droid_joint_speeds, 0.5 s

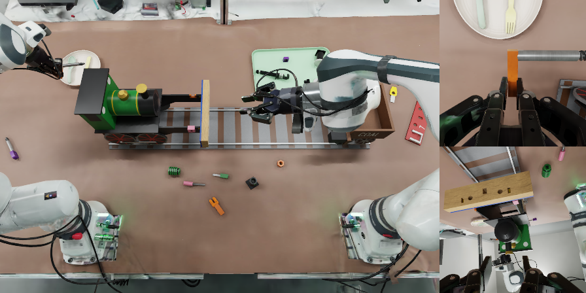R joints 42 -18 8 -147 115 149 56, 308 -48 336, 15 90 -41, -98 20 8, 40. L joints 12 3 2 -132 -9 143 17, 535 659 191, 14 -5 -99, 7 -100 6, 12. Camera -92 21 1039, 35 1 -94, 0 -100 -1

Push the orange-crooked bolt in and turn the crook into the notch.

[0.12, 0.00, -0.08, 0.01, 0.24, -0.04, 1.19, 0.53, -0.18, -0.17, -0.21, 0.02, -0.02, -0.11, 0.02, 1.00]
